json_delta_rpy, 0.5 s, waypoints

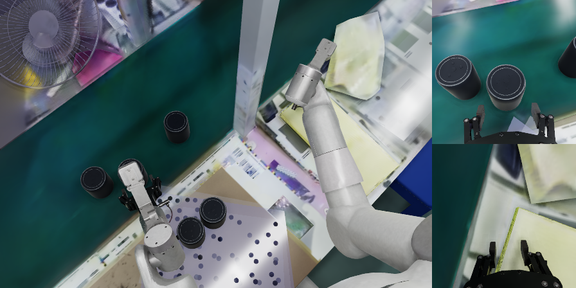R 446 -516 42, 16 -48 -86, -95 -30 0, 37. L 547 30 86, 76 -20 -61, -25 -97 0, 70. Camera 208 80 1021, 28 -27 -92, -69 -72 0

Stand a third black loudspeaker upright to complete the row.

{"right": {"position": {"x": -0.1, "y": 0.1, "z": -0.4}, "grip": 0.51}, "left": {"position": {"x": 41.0, "y": -9.1, "z": -25.0}, "rotation": {"roll": 0.0, "pitch": 0.2, "yaw": -0.1}}}
